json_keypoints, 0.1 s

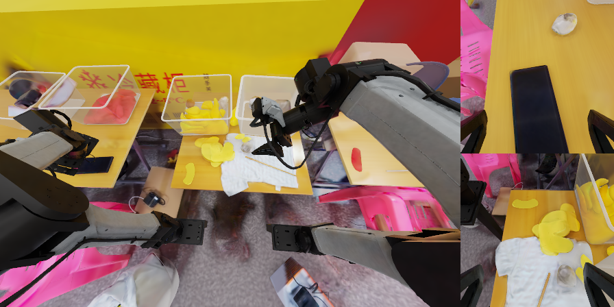R 273 -42 182, -4 76 -65, 100 5 -1, 97. L 228 618 90, 3 76 -65, 100 -7 -3, 98. Camera 57 10 509, 44 6 -90, 5 -100 -4
{"right": {"points": [277.9, -133.9, 259.4, 214.7, -45.0, 182.4, 331.5, -39.7, 181.4]}, "left": {"points": [223.5, 527.1, 168.2, 286.3, 613.6, 88.0, 169.0, 622.2, 91.7]}}

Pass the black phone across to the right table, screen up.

{"right": {"points": [278.0, -133.9, 259.5, 214.2, -45.1, 182.5, 332.1, -39.7, 181.6]}, "left": {"points": [227.9, 508.7, 170.4, 284.2, 602.0, 92.9, 166.0, 599.8, 94.5]}}
